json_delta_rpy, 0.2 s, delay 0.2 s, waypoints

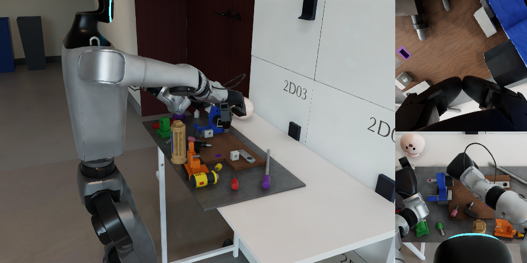R 389 25 66, 6 -24 -97, 57 81 -17, 0, tips -13 84 122, -12 91 121, -50 44 58. L 412 231 82, 69 24 -68, 68 12 73, 9, tips 6 76 120, 9 92 126, 46 41 54. Camera -90 -920 514, 34 85 -40, 93 -37 1

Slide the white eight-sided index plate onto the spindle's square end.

{"right": {"position": {"x": -0.2, "y": -0.5, "z": -0.2}, "rotation": {"roll": -0.1, "pitch": 0.0, "yaw": 0.0}, "thumb": {"thumb_x": 0.0, "thumb_y": 0.1, "thumb_z": -0.1}, "middle": {"middle_x": 0.0, "middle_y": 0.0, "middle_z": -0.1}}, "left": {"position": {"x": 0.2, "y": 1.4, "z": 1.4}, "rotation": {"roll": 0.3, "pitch": -0.2, "yaw": 0.0}, "grip": 0.00}}
